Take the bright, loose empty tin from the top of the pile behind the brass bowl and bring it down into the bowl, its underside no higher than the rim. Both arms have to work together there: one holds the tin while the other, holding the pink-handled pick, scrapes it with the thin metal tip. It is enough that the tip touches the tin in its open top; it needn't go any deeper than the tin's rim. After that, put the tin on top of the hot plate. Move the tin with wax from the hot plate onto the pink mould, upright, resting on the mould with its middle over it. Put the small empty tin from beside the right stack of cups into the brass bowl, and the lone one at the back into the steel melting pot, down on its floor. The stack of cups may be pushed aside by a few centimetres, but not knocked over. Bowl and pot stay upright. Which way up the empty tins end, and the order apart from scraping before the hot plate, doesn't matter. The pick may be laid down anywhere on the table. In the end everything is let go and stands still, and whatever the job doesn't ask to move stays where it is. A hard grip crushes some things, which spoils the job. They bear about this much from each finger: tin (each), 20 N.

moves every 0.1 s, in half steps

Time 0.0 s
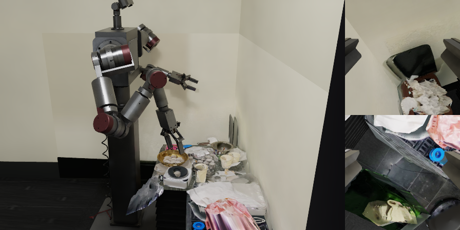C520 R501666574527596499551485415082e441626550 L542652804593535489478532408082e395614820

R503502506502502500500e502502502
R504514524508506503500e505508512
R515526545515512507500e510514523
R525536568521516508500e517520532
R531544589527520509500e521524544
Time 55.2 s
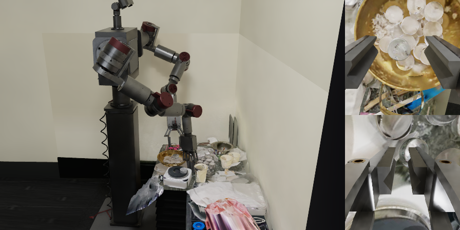C520 R523734655511599491577486438014e473627616 L500717695505590456401500489053e515599782

hold
hold
R500506500 L502510500
R498510500 L502520500
R498510500 L500524500
R500510500 L500524500
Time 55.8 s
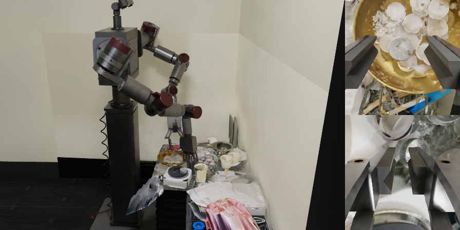C520 R523736655511599491577486438014e473626617 L501721695505590456401500489053e514601782

R500510500 L500524500
R500510502 L500524500
R500508502 L500524500
R500506502 L500524500
R500504500 L496522500
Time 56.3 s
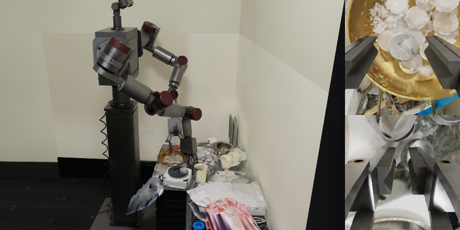C520 R523738655511599491577486438014e473626618 L502727695505590456401500489053e511605781

L496522500
R500502500 L498522498
L498522498
L496514500
L496506500
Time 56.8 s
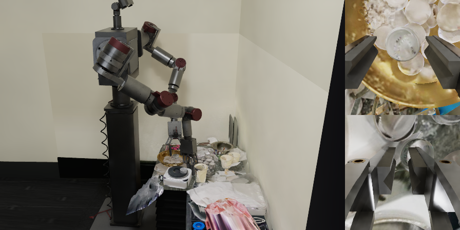C520 R523738655511599491577486438014e473626618 L501731695505590456401500489053e509608781

R500500500500500500491 L498502500500500500495
R498500500500500500491 L500502500500500500495
L500500500500500500491
L500500500500500500491
L500500500500500500491
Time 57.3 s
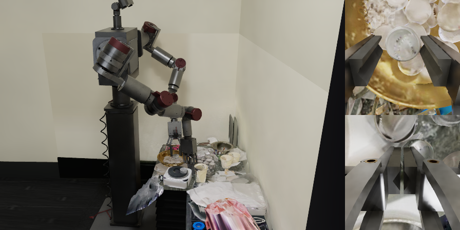C520 R523738655511599491577486438003e473626618 L501731695505590456401500489043e508608781

L500500500500500500491
L500500500500500500491
L500500500500500500491
L500500500500500500491
L500500500500500500495
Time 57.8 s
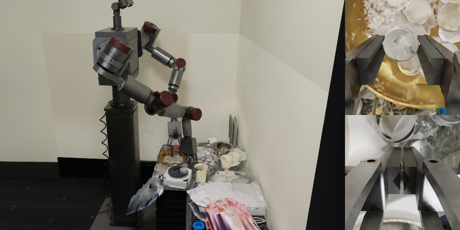C520 R523738655511599491577486438003e473626618 L501731695505590456401500489035e508608781

L500500500500500500495
R504490502 L500490500500496500495
R508480503 L500480500500492500506
R510476501 L502474500500482500500
R510474501 L502474500500474500500
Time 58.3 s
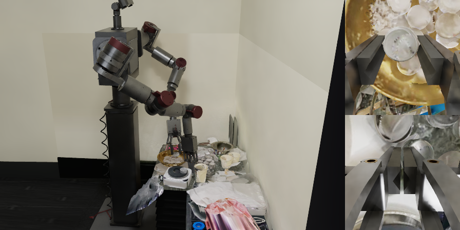C520 R523734655511599491578486439003e474626617 L502727695510590457402500479035e509608782

R510474501 L500476500500472500500
R510474501 L498476500500470500500
R510474501 L500476502500470500500
R510476501 L498476500500470500500
R510476501 L498478500500470500500
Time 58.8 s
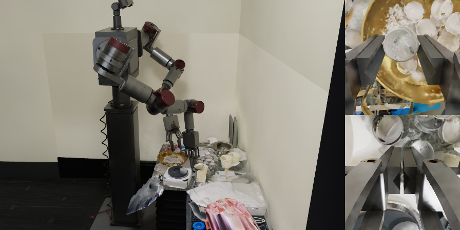C520 R526728655511599491578485439003e476625616 L503721695522590462412500452035e506611782

R510474501 L496476498500472500500
R510474503 L496476498500472500500
R510476503 L496476498500472500500
R506486501 L494486499500484500500
R504496500 L496496498
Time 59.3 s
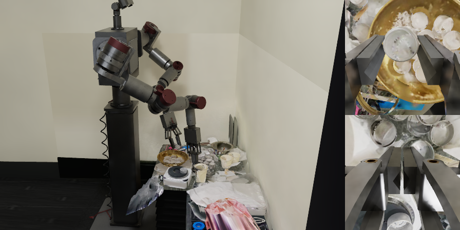C520 R528723656511599491577485439002e477624616 L502716695529590467424500435035e503613779

hold
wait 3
L517508508502498500500e506496503
L565524529504492502500e519488512
L625536557508484501500e533476527
L685534579508476497500e544466536
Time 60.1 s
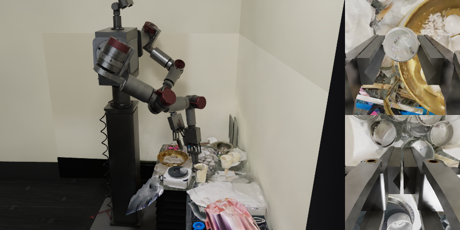C520 R528723656511599491577485438002e477623615 L519722703530591472429502429035e507610782

L719516590502468496500e549458543
L733492592495466494500e549452547
L722470585491468493500e543454546
L680458568489474491500e532462537
L617466544491484493500e521474524
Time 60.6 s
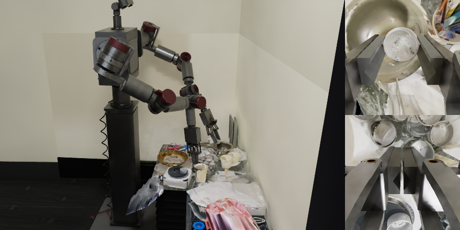C520 R528723656511599491577485438002e477623615 L570718723541588477450501414035e517600791

L550484521496494496500e509488511
L511496505
hold
hold
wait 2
R471504549504478500500e487506511
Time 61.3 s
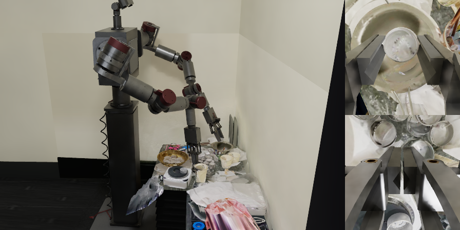C520 R527723657512599492579485440002e476624616 L573717724542588476451500413035e518599793

R394508658514430499500e459520532
R311502735524396499500e437526549
R317496692522414502500e444520540
R402496587510462503500e472508519
R476500517502494502500
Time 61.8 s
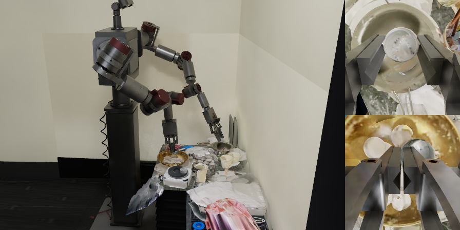C520 R496723694510599512599490493002e467628623 L573717724542587476451500413035e518599793

hold
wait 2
R500504500 L502510500
R500508500 L504518502
R500510500 L502522500
R500512500 L498526500
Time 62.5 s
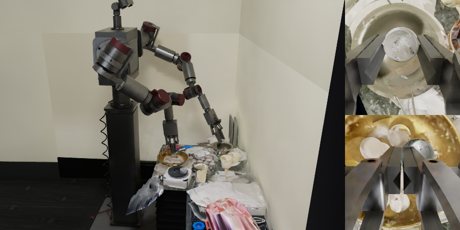C520 R497724694511599513599490492002e467628623 L575720724543587476451500413035e516601791

R498512500 L500526498
R498510500 L500526500
R500510500 L498526500
R500510500e487504507 L498526500
R498510500e487504507 L500526498
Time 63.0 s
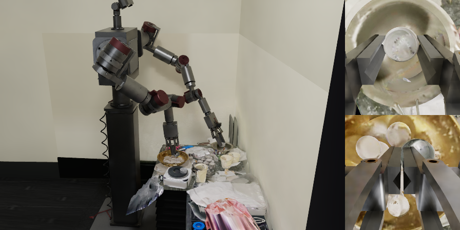C520 R497727694511599512599490493002e465628624 L576726725543587476451500413035e513605787

R494512503 L500526498
R498510502 L498526498
R500510500 L496526498
R500508500 L496524496
R498508500 L496524496
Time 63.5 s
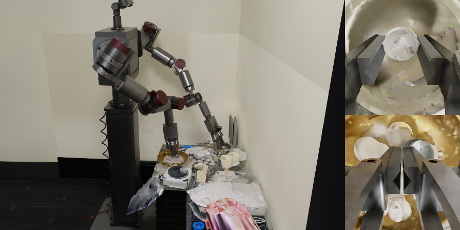C520 R497729694511599512599490492002e464628625 L576732725543587477451501413035e508609781

R498506500 L496522496
L496522496
L494514497
L493506495
L498502496
